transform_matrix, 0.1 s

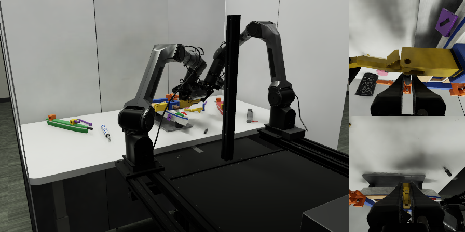R 343 -168 107, 0 49 -87, -100 -2 -1, 10. L 386 -87 107, 58 -2 -82, -1 100 -3, 10. Camera -816 626 453, 84 -46 -29, -49 -87 -1
right matrix: 0.019 -1.000 -0.003 0.343 -0.869 -0.018 0.494 -0.168 -0.494 -0.007 -0.870 0.107; gripper: 0.010
left matrix: -0.817 -0.013 0.576 0.386 -0.027 1.000 -0.016 -0.087 -0.575 -0.029 -0.817 0.107; gripper: 0.010

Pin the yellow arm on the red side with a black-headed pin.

right matrix: 0.019 -1.000 -0.002 0.343 -0.870 -0.018 0.493 -0.168 -0.493 -0.008 -0.870 0.107; gripper: 0.000
left matrix: -0.826 -0.006 0.564 0.371 -0.015 1.000 -0.010 -0.088 -0.563 -0.017 -0.826 0.105; gripper: 0.000
